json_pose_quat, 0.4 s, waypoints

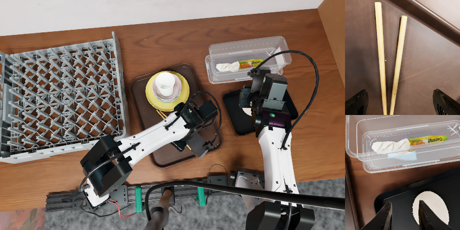R 313 -317 174, 69 -8 -72, -12 -99 -1, 25. L 182 -74 78, -1 2 -100, -68 74 2, 62. Camera 20 -27 906, 29 -2 -96, -10 -100 -1
{"right": {"position": [0.313, -0.317, 0.174], "rotation": [0.018, 0.925, -0.055, 0.376], "gripper": 0.025}, "left": {"position": [0.182, -0.074, 0.078], "rotation": [0.001, -0.364, 0.931, 0.011], "gripper": 0.062}}

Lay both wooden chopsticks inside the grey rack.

{"right": {"gripper": 0.026}, "left": {"position": [0.195, -0.096, 0.041], "rotation": [0.000, -0.383, 0.924, 0.002], "gripper": 0.066}}
